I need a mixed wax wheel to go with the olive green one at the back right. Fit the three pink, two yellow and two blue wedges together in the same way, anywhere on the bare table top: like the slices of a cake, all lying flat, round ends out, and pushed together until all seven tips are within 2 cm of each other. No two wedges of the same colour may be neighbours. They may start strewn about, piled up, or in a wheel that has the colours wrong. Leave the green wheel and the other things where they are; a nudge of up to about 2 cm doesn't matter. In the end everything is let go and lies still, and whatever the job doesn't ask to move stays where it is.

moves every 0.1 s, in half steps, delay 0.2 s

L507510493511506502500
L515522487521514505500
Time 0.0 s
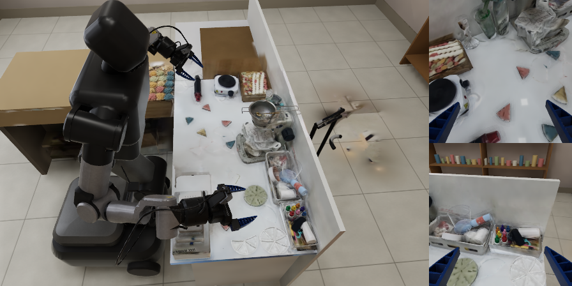C552 R528724359593525528529501404102e400717356 L476728541577557473464505407102e374706521

L537544466544534511492e510474549
L553566453563550517492e527466574
L557582435570568524488
L565584432570576524491
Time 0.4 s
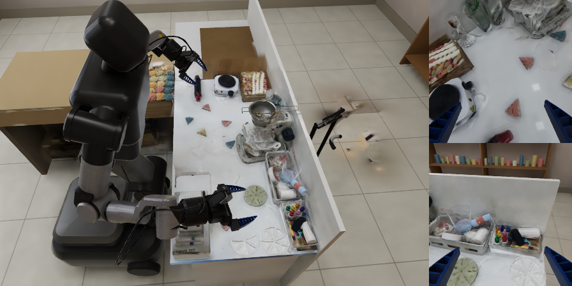C552 R528724359593525528529501404102e400717356 L481735538570568477449524417097e378704527

L568584430564582526488
L568586433558586530492e677454581
L568586437550590533488e699450554
L567586446547592536491
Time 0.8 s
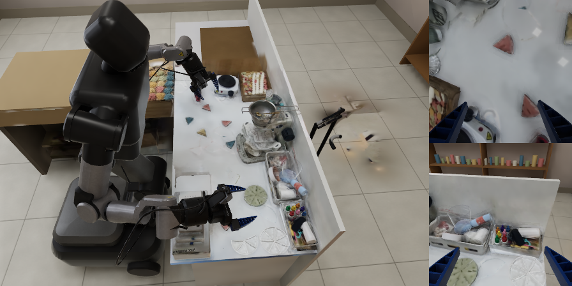C552 R528724359593525528529501404102e400717356 L494753525543589484411539474082e400699543

L564578445537588535489
L566568441526582533493
L549546458514556524494e623486438
L532528473509534516500e582476460
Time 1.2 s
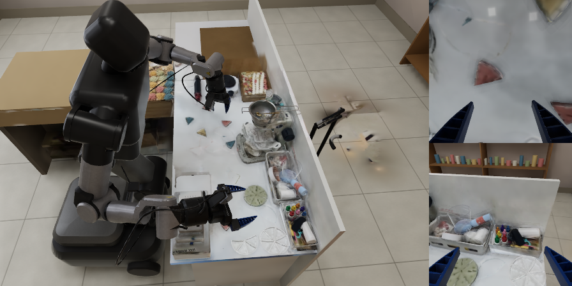C552 R528724359593525528529501404102e400717356 L507771514512599495411513545068e437695543

L515514497506516508500
L505504497
hold
hold
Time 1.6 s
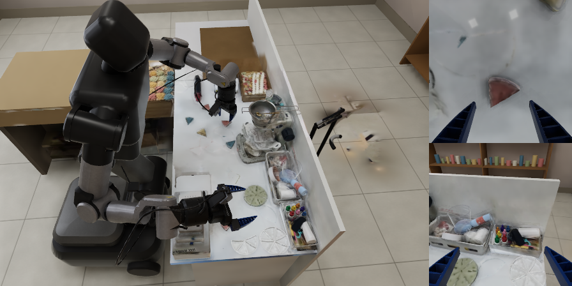C552 R528724359593525528529501404102e400717356 L512776509501600499423501564064e453693534

hold
L498516501
L498532501
L496546501
L494552502e504504492
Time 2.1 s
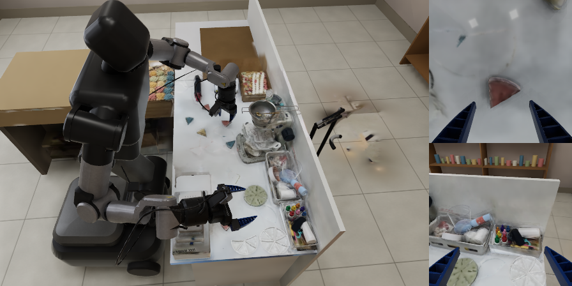C552 R528724359593525528529501404102e400717356 L512777509501600499423502564064e453694534

L494538502e506496498
L496520505
L502506503
hold
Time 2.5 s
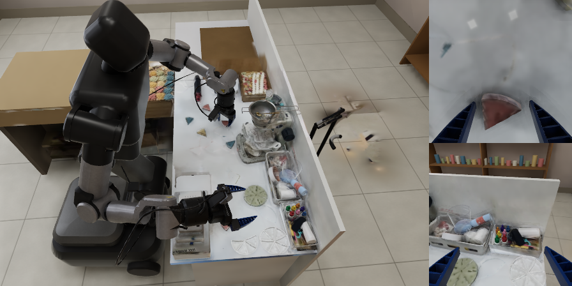C552 R528724359593525528529501404102e400717356 L511786509500600499423501564064e454695532

hold
hold
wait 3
L500500500500500500469
L500500500500500500469
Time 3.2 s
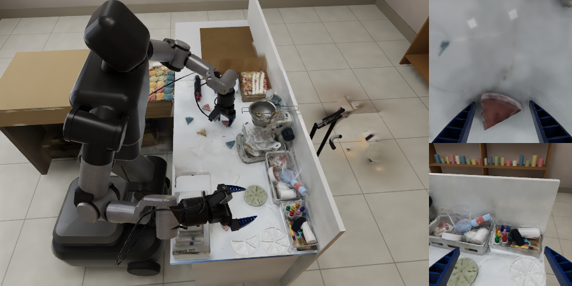C552 R528724359593525528529501404102e400717356 L512787509500600499423501563064e454695532

L500498500500500500482
L500498500500500500491
L500480500500500500491
L499460498500502500491e505468521
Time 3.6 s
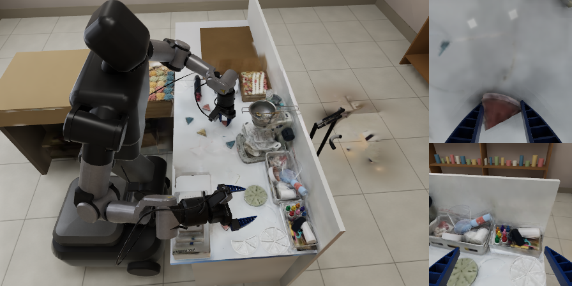C552 R528724359593525528529501404102e400717356 L512787509500600499423501563042e454694532

L483456475500528497490e502462528
L464462452502554499490
L437482420500582500490
L427494407500598500490
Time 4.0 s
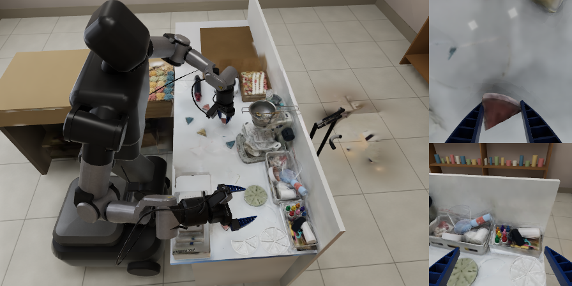C552 R528724359593525528529501404102e400717356 L509780506501600499432501573042e454690536

L417502402501604502490
L418502401501604502490
L424500402500600500490e529496475
L427500407500594500490e536494468
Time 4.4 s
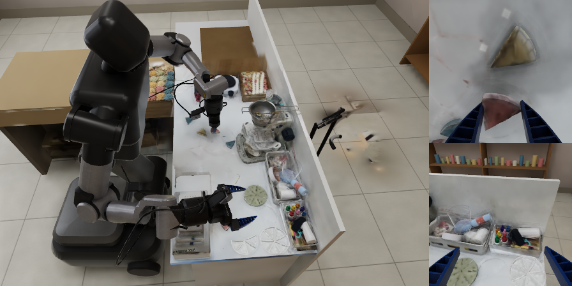C552 R528724359593525528529501404102e400717356 L494779487500600499497501600042e455690536

L450500435500568500490
L467500457500542500490
L487500485500518500490
L493498493500506500490e509492496
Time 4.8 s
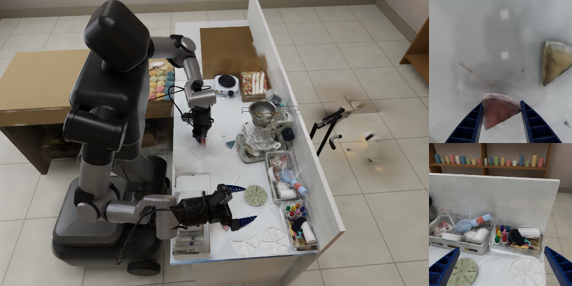C552 R528724359593525528529501404102e400717356 L481779471499600499552501586042e460690530

Le507490500
hold
hold
hold
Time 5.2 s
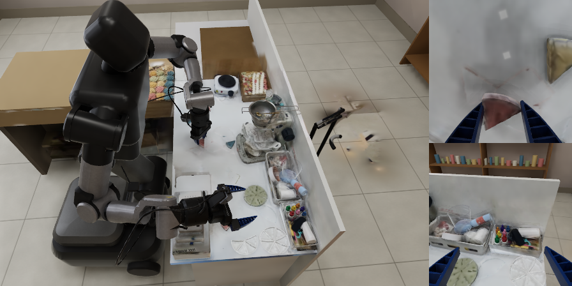C552 R528724359593525528529501404102e400717356 L480779469499600499556501583042e461689529

L497510495
L494520492
L489532488
L487540485500502500490e508510480
L488530486e512502482
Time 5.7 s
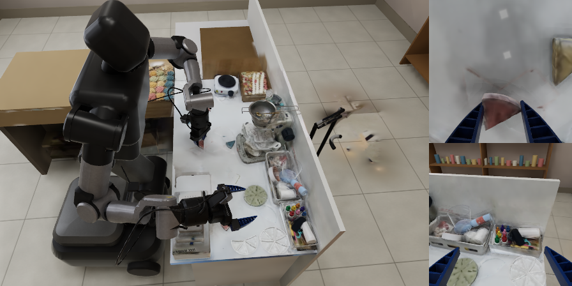C552 R528724359593525528529501404102e400717356 L480781468500600499556501583042e461690528

L495516493
L502508496500500500514
L502504499500500500508
hold
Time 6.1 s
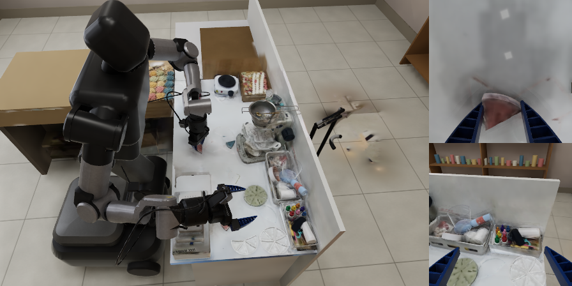C552 R528724359593525528529501404102e400717356 L478786466499600499557501582042e462692525

hold
hold
hold
L500482503
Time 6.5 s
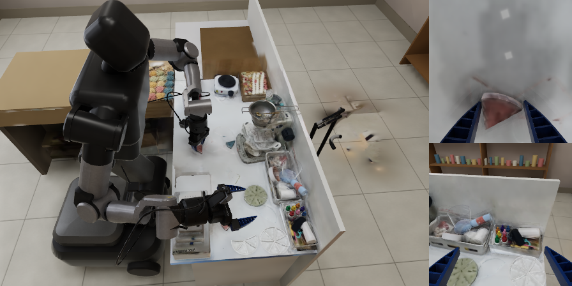C552 R528724359593525528529501404102e400717356 L478787466499600499557501582050e462691526

L500462503
L506454540500494500500
L511458578500488500500
L514474615502482499509
L511488624500480500509
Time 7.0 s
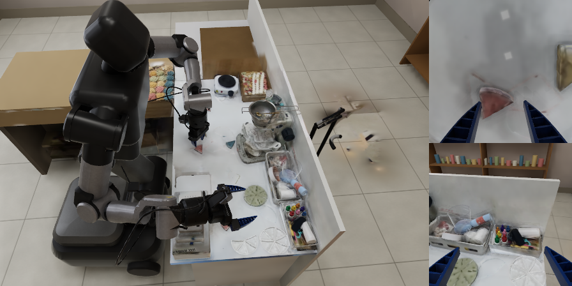C552 R528724359593525528529501404102e400717356 L478780471499600499555501584050e461687530

L506494599500484500508
L503496564500490500500
L500498524
L501500509
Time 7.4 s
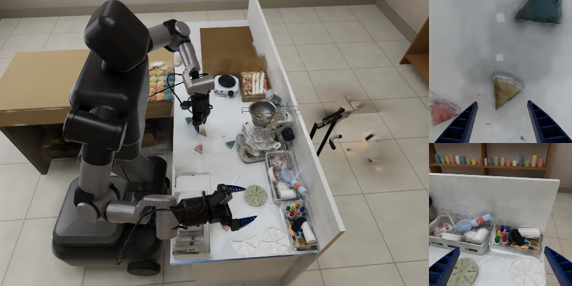C552 R528724359593525528529501404102e400717356 L480777492499600499545501589060e453677544

hold
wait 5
L500514500
L500528500
L498540501
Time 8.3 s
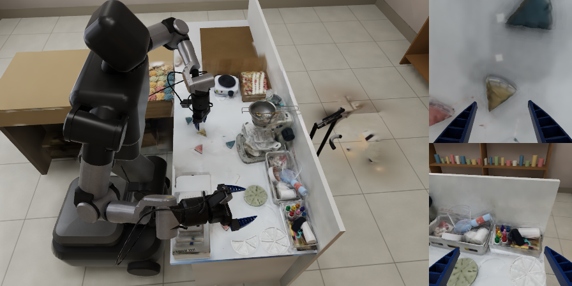C552 R528724359593525528529501404102e400717356 L480777494499600499544501590061e451676545

L497546502501502502500
L497534502
L497520502
L500508500
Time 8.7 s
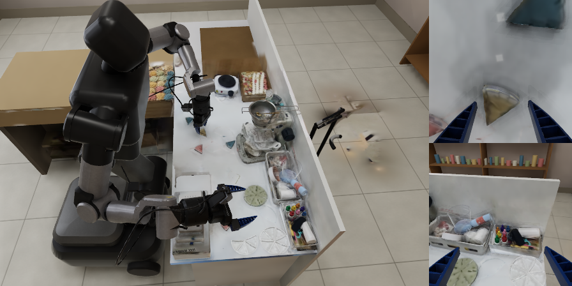C552 R528724359593525528529501404102e400717356 L481785494499600499545502589061e452681543

L498504501
hold
hold
R497508500499500506500 L498500501502502499469
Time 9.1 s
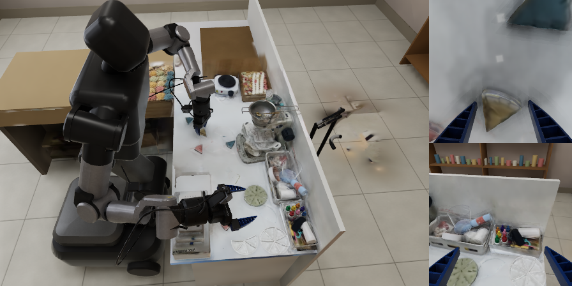C552 R528724359593525528529501404102e400717356 L481786494499600499545502589061e452682542

R496516501495500511500 L498500501502502499469
R488530504489498522495 L497498500500500500482
R484544509487498534495e517488461 L498498501500500500491
R483550507483496539493e532486455 L498480501500500500491
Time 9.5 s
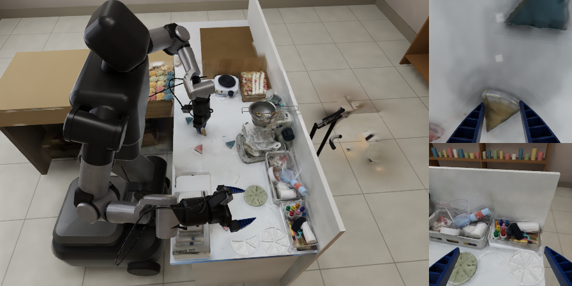C552 R526728358591532527528501404102e401716355 L481787494499600499545501589040e452682543

R480556509481494543495 L500462500500500500491
R481556508482496544493 L494456467499482498490
R482556510482494544495 L483460434499464498490
R481556508482494544493 L467478391499448498490
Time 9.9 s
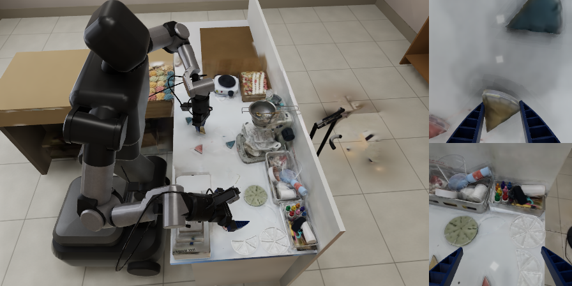C552 R522740359576561523529499404094e407714347 L479782494499600500542501591040e452681542

R482558505482496544495e577460446 L464492372499436498490
R483558507482494544493e584452449 L456498365497438500490
R478562503482492547495 L457500376497440500490
R479560505483494546493 L470500409497458500490
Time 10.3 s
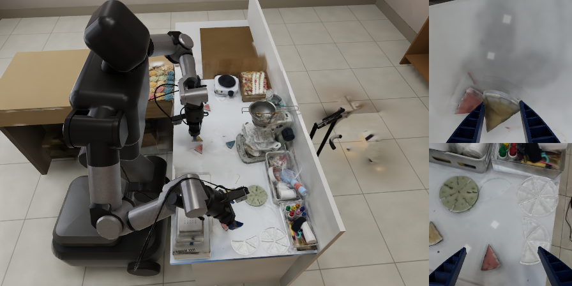C552 R518750360555582517531499405087e420710340 L474779476499600500506500600040e456688535

R480558502483494546495e605420465 L481500442500476500490e526510453
R480554497482494544493e603424484 L497500478502486499490e530482477
R486550490482496540495 L503498493
R492534496487496526500 L505500504
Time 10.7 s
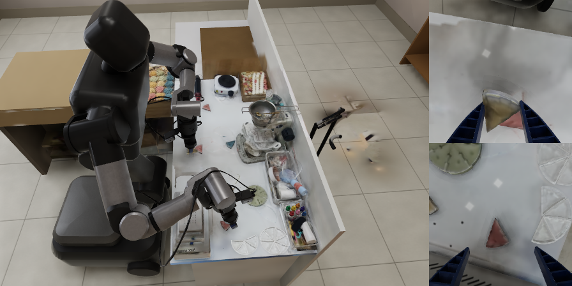C552 R512765362519598508536501407077e441697333 L467779456499600499472501596040e460698521

R494522499493498517500 Le522472497
R496510501497498510500 Le522474497
L508498504
hold
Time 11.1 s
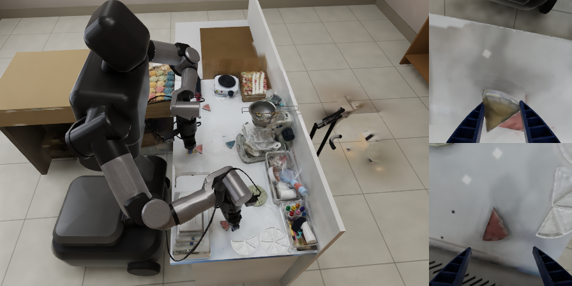C552 R510771361502600501538500407074e453691336 L467779456499600499472501596040e464694520

hold
hold
hold
hold
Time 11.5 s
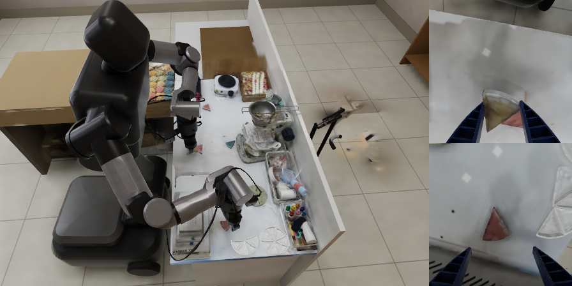C552 R510771361501600501538500408074e454691336 L467779456500600499472501596040e464694520

hold
hold
hold
L504510502
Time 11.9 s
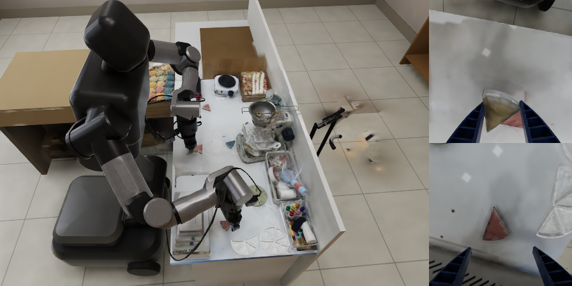C552 R510771361501600501538500408074e454691336 L467779456500600499472501596040e465693520

L508520504
L514532510e509488496
L515538511e511488495
L516526513
L509514509
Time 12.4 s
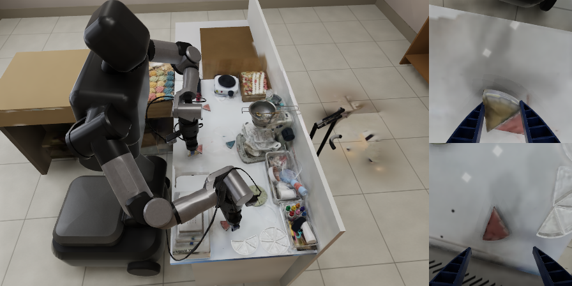C552 R510771361501600501538500408074e454691336 L469783457500600498472502596040e465692519

L504508502500502500514
L501506502500502500509
L498502501500502500505e509488496
Le509488496
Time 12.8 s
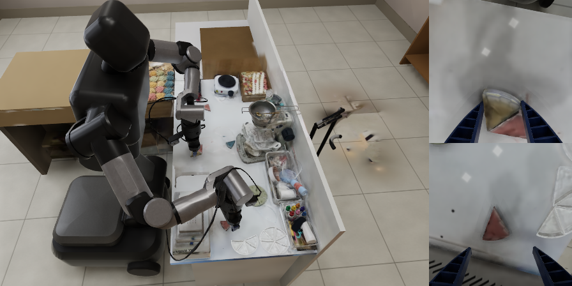C552 R510771361501600501538500408074e454691336 L471786459500600499472501596046e466692519

hold
hold
hold
hold
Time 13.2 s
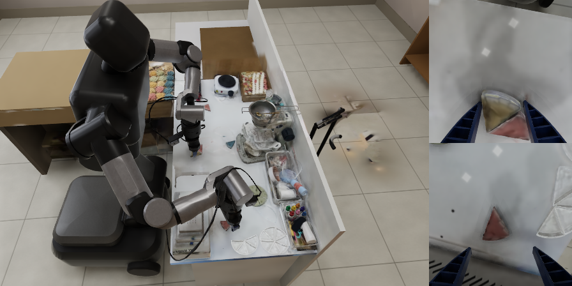C552 R510771361501600501538500408074e454691336 L471786459500600499472501596049e467690519

hold
R498510504500488500500 L499490498
R496518505500476500500 L499478498
R491538511502452499489 L502464499
R487556516502432499489e505490497 L504456499
R483560514500450500492e510490500 L504460499e518462502
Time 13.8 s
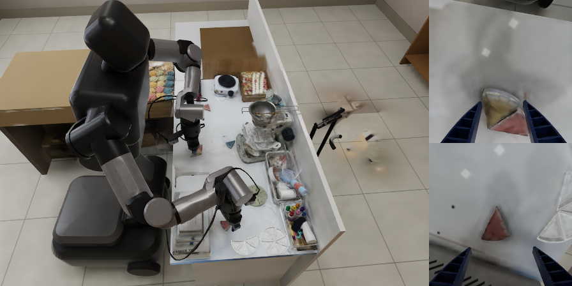C552 R510774362501600501552500414072e454691336 L470783459500600499473501596049e468689519

R493552500497470500500 L503468500e519462499
R498536501498486501500 L503484500
R499524506 L500496500
R503510505
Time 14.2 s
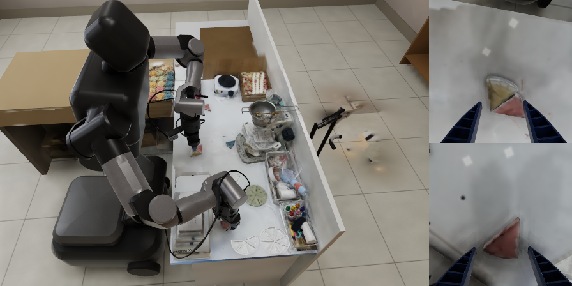C552 R507785363501600501576500435062e455690337 L471776458500600499473501596049e470683520

R501504504e503492498 Le506490498
R501500504e504492495 Le506490498
hold
R504500502
